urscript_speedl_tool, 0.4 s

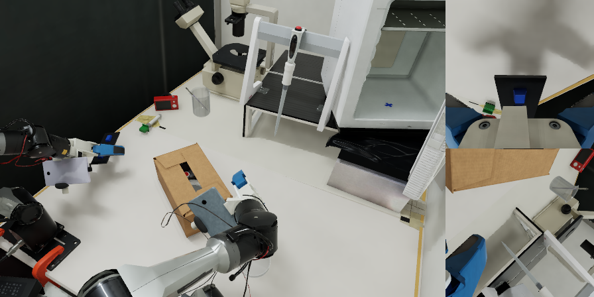R 48 645 546, -7 57 82, -57 -69 44, 30. L -402 773 779, 21 82 54, -98 19 8, 54. Camera 820, 0 69 72, 100 1 0

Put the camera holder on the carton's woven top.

speedl(in_tool([0.013, 0.123, 0.045, -0.26, 0.32, 0.28]), a=5) # right
rq_move(135) # right
speedl(in_tool([-0.039, -0.080, -0.069, 0.40, -0.05, -0.53]), a=5) # left
rq_move(181) # left
